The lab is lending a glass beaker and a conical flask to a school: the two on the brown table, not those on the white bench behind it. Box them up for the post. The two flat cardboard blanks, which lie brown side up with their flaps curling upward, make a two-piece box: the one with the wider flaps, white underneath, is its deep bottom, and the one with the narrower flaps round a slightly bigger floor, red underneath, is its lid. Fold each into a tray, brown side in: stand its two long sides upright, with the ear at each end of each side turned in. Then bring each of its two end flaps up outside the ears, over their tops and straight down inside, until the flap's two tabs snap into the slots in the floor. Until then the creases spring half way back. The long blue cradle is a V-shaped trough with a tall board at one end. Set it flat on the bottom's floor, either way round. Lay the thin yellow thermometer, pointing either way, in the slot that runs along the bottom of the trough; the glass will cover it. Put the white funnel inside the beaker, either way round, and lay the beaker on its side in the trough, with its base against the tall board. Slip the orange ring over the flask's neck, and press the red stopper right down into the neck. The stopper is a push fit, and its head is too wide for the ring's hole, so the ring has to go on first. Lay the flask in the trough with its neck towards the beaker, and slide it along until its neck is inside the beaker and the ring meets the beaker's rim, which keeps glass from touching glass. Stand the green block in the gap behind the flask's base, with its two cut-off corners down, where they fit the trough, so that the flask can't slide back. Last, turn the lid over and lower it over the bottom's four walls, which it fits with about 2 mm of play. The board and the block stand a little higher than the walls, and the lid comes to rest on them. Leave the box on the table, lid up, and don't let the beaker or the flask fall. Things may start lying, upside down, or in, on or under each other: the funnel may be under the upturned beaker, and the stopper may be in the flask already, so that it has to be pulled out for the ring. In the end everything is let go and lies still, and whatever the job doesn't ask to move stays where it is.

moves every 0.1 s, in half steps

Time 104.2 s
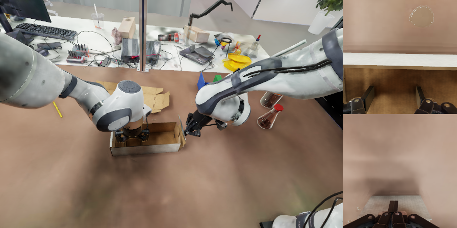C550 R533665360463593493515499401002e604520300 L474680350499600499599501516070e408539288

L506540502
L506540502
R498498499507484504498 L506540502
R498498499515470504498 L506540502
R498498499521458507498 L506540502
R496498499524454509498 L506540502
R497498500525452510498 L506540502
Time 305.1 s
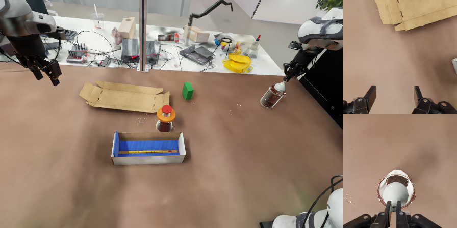C550 R676630440500600500599500485011e642539327 L399612371500600499595500468064e371509259

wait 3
R500524497
R500550497
R498574499503500500490
R499592502
R499600504506500499490
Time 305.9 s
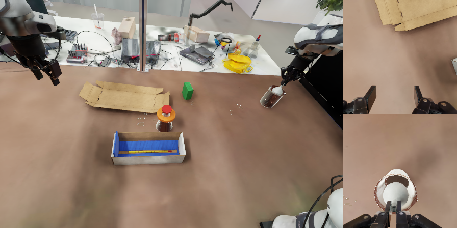C550 R676639439500600499599500484011e643540328 L399612371500600499595500468064e371509259

R499594504506498499490
R498570506507498498490
R498558506507498498490
R496546507506498499490
R495536506
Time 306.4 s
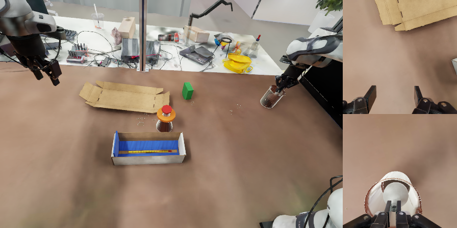C550 R676651439500600500599500484011e643543330 L399612371500600499595500468064e371509259

R495534506
R496534507
R496534507
R496526507
R496526507
